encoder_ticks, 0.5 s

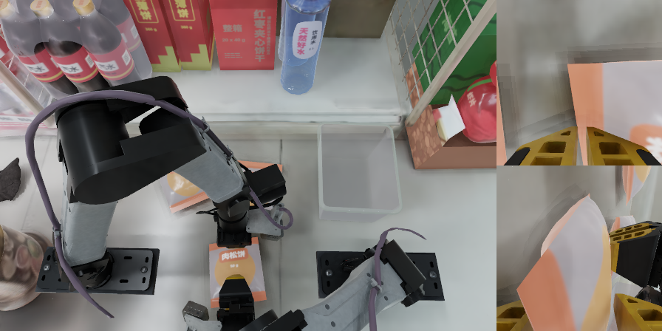R joints 123 144 66 -54 50 49, -15 4 45, 87 6 -48, 48 3 88, 43. L joints -64 119 44 -18 9 23, 90 10 25, -16 -1 -99, -99 -5 16, 4. Camera -93 -45 783, 43 4 -90, 2 -100 -3
3447,3686,2795,1439,2621,2610,43,1317,3406,2550,1838,2152,2312,4

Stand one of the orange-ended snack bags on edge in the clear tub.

3445,3667,2788,1426,2623,2613,32,1317,3406,2550,1838,2152,2312,4
